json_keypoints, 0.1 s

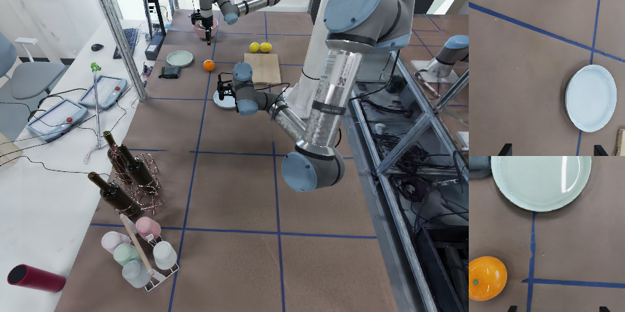R 610 -447 126, -2 -1 -100, 5 -100 1, 88. L 407 186 166, 8 -45 -89, 15 -88 45, 87. Camera 387 1126 1004, 2 -58 -81, -100 -4 0
{"right": {"points": [612.8, -445.5, 246.4, 607.9, -393.0, 125.9, 613.0, -500.5, 126.9]}, "left": {"points": [397.4, 239.2, 273.0, 414.7, 138.6, 190.3, 398.7, 232.7, 141.7]}}

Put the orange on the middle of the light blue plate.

{"right": {"points": [607.8, -337.8, 225.3, 606.8, -284.0, 105.3, 607.8, -391.6, 105.3]}, "left": {"points": [397.4, 239.1, 273.1, 414.8, 138.5, 190.3, 398.8, 232.8, 141.9]}}
